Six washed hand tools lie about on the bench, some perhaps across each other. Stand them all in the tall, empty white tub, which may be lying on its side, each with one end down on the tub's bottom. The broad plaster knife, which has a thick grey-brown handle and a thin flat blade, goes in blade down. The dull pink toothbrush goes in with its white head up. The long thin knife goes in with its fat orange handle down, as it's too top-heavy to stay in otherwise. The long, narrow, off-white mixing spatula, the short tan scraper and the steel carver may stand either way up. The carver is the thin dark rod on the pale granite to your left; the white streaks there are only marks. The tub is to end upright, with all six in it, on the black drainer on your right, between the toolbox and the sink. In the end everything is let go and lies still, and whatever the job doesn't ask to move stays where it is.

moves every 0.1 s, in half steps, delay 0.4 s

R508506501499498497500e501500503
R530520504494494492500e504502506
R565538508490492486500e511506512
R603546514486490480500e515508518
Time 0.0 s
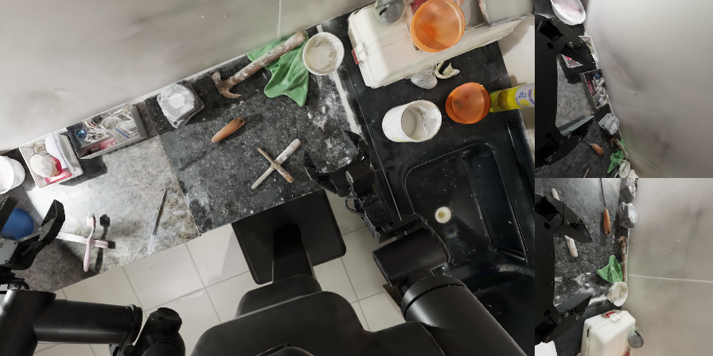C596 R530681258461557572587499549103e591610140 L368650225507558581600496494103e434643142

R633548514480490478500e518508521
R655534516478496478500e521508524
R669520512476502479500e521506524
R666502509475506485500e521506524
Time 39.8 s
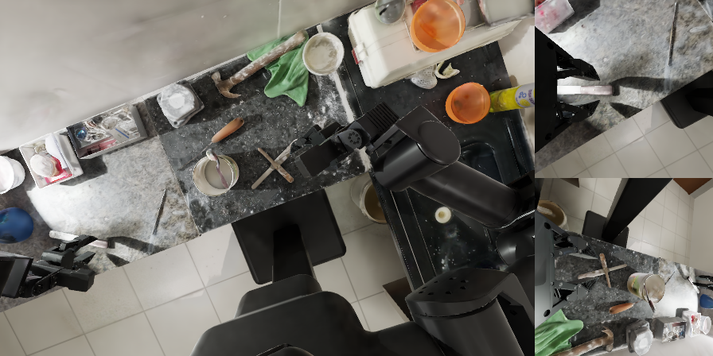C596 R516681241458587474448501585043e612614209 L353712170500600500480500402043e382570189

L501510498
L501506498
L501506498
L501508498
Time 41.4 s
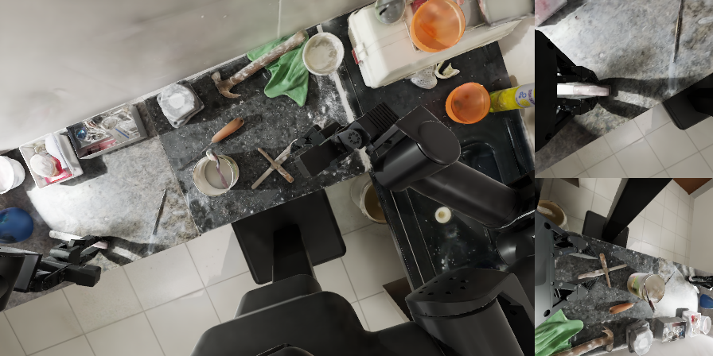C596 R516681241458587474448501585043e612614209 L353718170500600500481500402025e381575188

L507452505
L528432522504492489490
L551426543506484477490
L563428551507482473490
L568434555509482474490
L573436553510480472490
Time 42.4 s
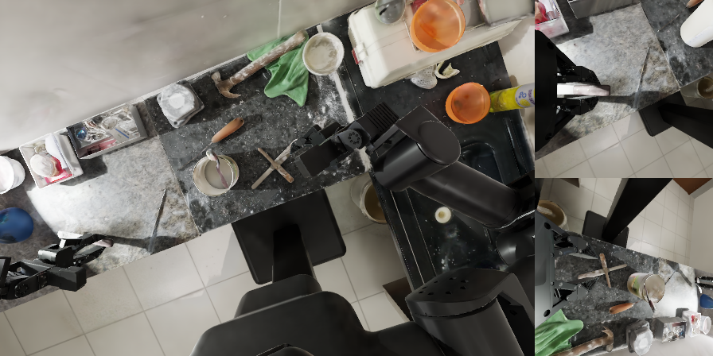C596 R516681241458587474448501585043e612614209 L373697180525597507498508400025e381559187

L572440544508482471490
L572440544508482471490
L575438547508480471490
L577436546508480471490
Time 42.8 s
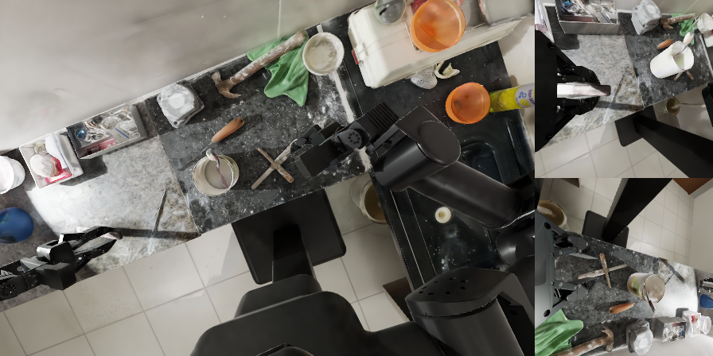C596 R516681241458587474448501585043e612614209 L389684190544588517515512402025e381554184

L578436544508480471490
L577436546507482468490
L579436546507482468490
L577440546508482471490
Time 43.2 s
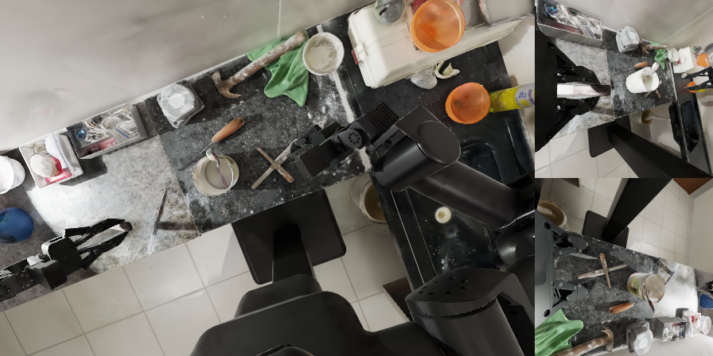C596 R516681241458587474448501585043e612614209 L405672200558576529531512406025e381551183

L575438545508482471490
L577436546508482471490
L579436546509480469490
L581434547507480467490
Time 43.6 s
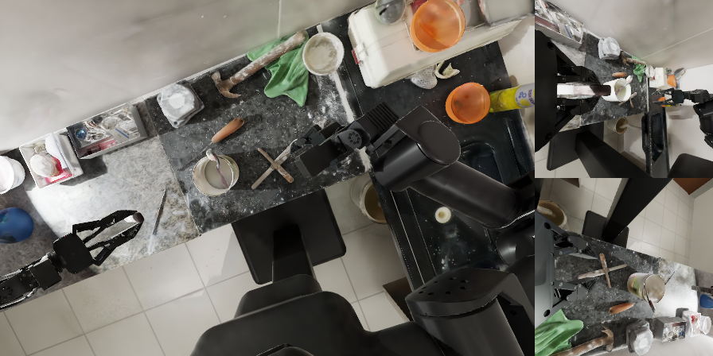C596 R516681241458587474448501585043e612614209 L421660209568560541546508412025e381550182

L581434547507480467490
L582434545507482468490e486514474
L582434545507482468490e483520469
L579430548509480467490
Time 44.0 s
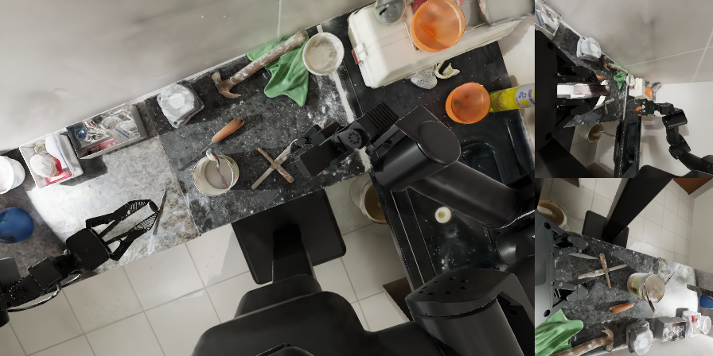C596 R516681241458587474448501585043e612614209 L437647219573542554559501419025e381550181

L577434546509480469490
L545462524505488480490
L515486505501498492490
hold
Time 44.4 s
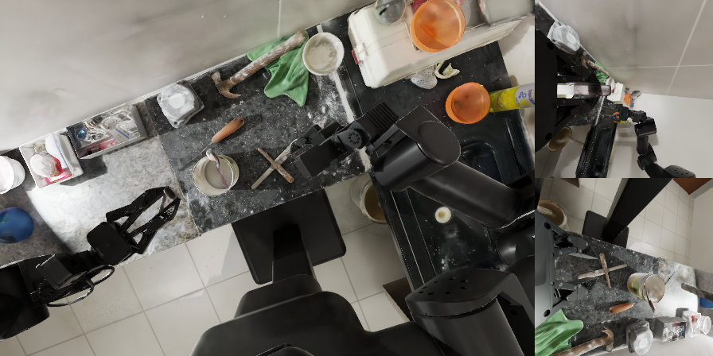C596 R516681241458587474448501585043e612614209 L453634229572523566569491428025e379553177

hold
hold
hold
L501504498e500506500
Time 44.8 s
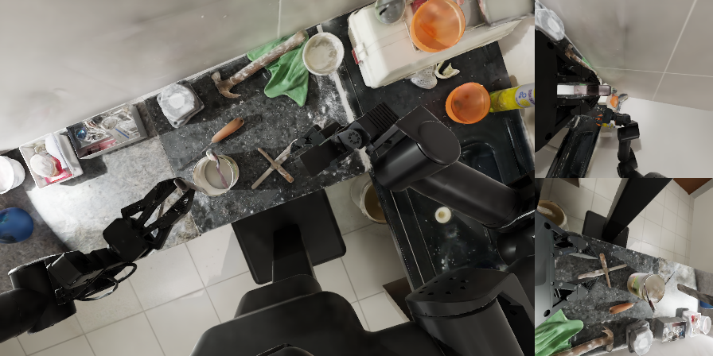C596 R516681241458587474448501585043e612614209 L459630232570516570571487431025e377557176

L500520500e498520506
L499540502500504500490e498538512
L500560500e499556516
L499576497500502500490e501572515
L502586494e504582512
L502590494e506588506
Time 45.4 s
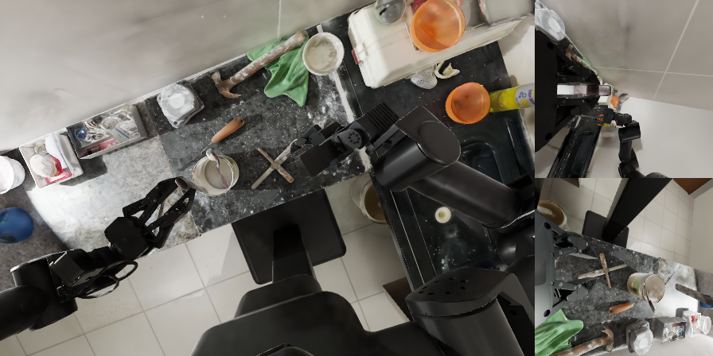C596 R516681241458587474448501585043e612614209 L459633232571516568570487430025e377562177

L504590489e511590499
L505588487e513588494
L503582484499498497490e515582488
L503570484499496497490e514570484
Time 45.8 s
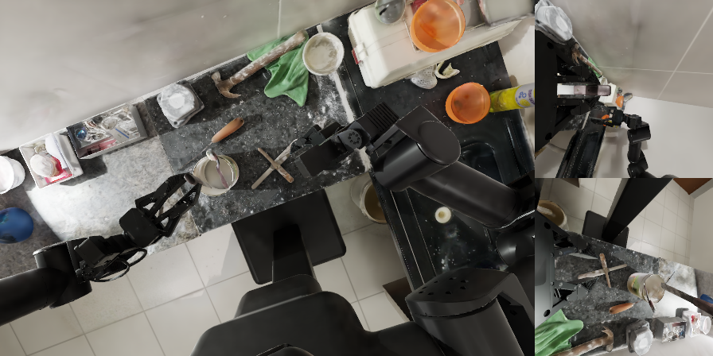C596 R516681241458587474448501585043e612614209 L458649232572516568570488429025e378576179

L503554484e512552485
L502532488498498499490e506530489
L502514494e502512494
hold
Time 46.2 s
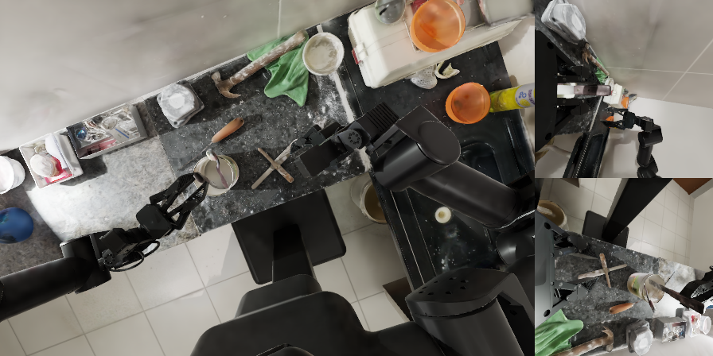C596 R516681241458587474448501585043e612614209 L458664231571515569570488430025e380590178

hold
hold
hold
L498512499
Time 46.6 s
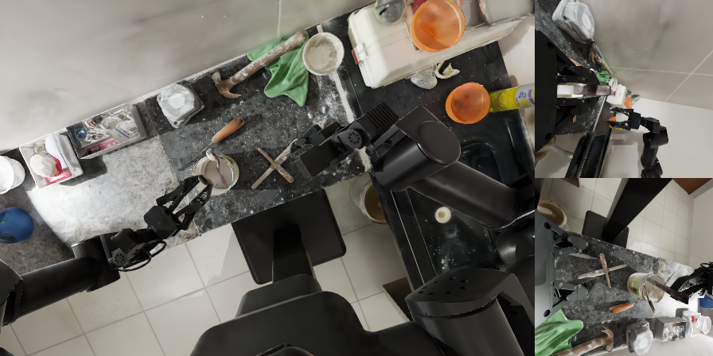C596 R516681241458587474448501585043e612614209 L459668229570516569571487431025e381596177

L498524499
L501530496
L504530495
L504528495
L503516497498500499518e501514485
L503506497498500499518e496504482
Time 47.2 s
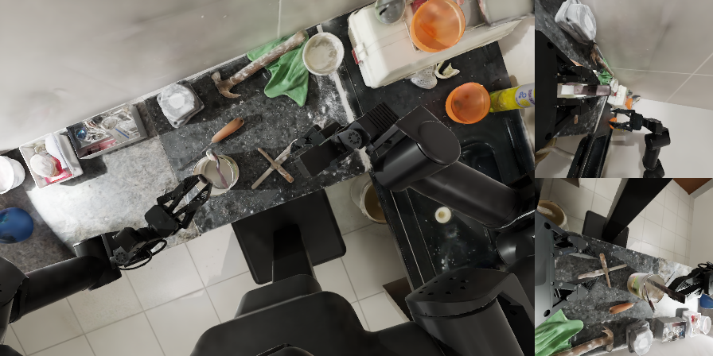C596 R516681241458587474448501585043e612614209 L458672229570516570571487431025e383599176

L498498499500498500515
L498498499500498500507
L482480483
L467462467
